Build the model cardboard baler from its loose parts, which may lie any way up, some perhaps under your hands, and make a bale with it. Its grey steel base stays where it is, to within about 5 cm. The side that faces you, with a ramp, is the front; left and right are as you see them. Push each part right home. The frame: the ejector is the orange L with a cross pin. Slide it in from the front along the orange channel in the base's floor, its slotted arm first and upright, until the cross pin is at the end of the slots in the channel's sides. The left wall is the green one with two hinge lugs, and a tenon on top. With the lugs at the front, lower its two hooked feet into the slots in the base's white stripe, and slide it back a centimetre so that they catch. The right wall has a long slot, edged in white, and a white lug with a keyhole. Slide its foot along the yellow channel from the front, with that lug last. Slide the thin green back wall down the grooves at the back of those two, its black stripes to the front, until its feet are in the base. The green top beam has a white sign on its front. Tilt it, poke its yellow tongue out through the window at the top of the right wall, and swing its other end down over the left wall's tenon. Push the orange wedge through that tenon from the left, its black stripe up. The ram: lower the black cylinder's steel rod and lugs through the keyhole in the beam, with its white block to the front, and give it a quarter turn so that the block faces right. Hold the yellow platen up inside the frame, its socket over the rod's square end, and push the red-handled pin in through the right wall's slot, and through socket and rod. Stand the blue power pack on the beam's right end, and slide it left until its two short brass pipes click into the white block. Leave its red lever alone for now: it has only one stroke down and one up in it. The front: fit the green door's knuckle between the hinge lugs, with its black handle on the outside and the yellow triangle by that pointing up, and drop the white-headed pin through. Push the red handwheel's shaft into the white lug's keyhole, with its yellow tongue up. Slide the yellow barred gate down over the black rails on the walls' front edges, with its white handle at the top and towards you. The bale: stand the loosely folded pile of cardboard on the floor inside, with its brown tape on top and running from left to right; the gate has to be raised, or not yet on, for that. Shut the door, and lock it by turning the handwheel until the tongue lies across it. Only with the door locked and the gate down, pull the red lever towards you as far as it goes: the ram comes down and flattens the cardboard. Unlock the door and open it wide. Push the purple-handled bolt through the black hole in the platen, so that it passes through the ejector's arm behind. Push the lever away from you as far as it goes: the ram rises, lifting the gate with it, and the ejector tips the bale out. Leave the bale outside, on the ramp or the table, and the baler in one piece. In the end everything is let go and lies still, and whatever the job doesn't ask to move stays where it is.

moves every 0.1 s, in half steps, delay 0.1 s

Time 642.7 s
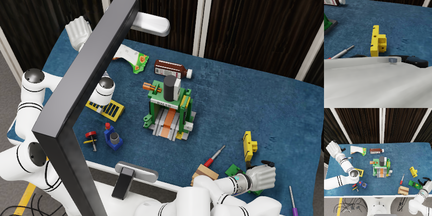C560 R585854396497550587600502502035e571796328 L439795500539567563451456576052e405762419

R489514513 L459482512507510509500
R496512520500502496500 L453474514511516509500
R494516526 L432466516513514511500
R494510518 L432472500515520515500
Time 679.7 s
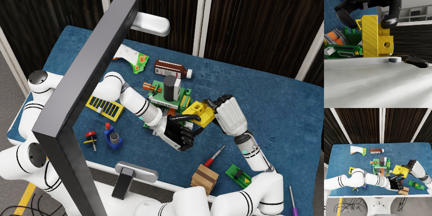C560 R537797420422541547471409530037e576784341 L532797406594478527530591471029e413765420

L508498501500500500468
L502498498500500500468
L500500498500500500487
L500500498500500500487
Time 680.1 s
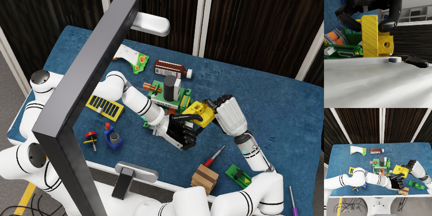C560 R537797420422541547471409530037e576784341 L534796406594477527530591471017e414765420

L500500498500500500487
hold
hold
hold
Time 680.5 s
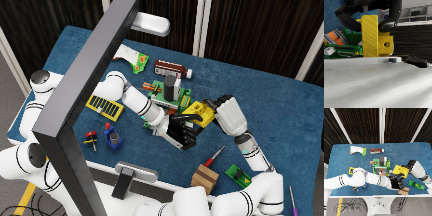C560 R537797420422541547471409530037e576784341 L534796406594478527530591471017e414764420

hold
R500500500500500498518 L496506496501498508490
R500500500500500498518 L493512491501494516490
R507496495500500498513 L479536486504490522490
R515492491 L466560481506490527490
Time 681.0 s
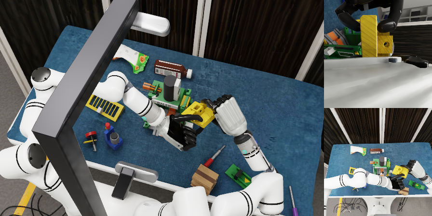C560 R536798420422541546470409530043e576783341 L533797406593483532526592472017e416761420

R521488490 L466564481506494525490
R527480486 L463572489504492524490
R530484483 L466564499508488519490
R532488483 L468560501508488517490
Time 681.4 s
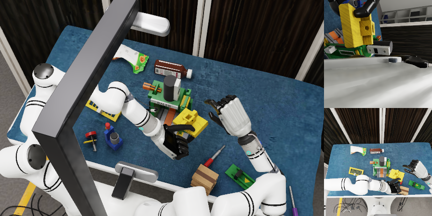C560 R540795418422541547470409529044e578781339 L527809403592498539513596475018e418757420

R528488480498508500500 L467562505510488517490
R524490478494516501500 L469564511510486517490
R520492478492518503500 L473560510511488515490
R513500485491520505500 L473558514511486513490
